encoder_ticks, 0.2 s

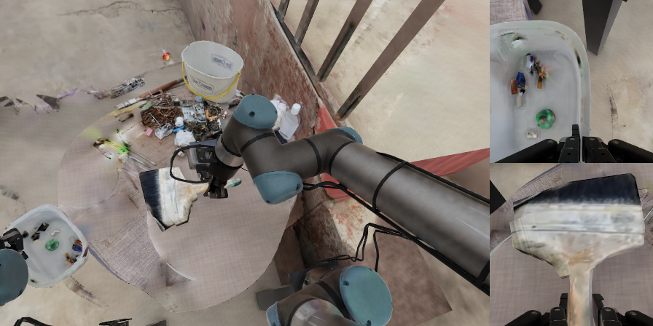R joints 99 -99 131 -124 -73 99, 340 -30 143, 0 30 -95, 100 0 0, 30. L joints 97 -110 146 -129 -97 -28, 276 434 92, 8 -11 -99, -57 81 -14, 5. Camera 70 13 760, 46 -23 -86, -25 -96 12
3173,919,3535,635,1221,3179,30,3152,795,3705,577,943,1729,5

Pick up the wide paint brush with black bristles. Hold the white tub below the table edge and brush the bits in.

3173,943,3558,591,1221,3180,0,3102,810,3711,551,946,1679,0
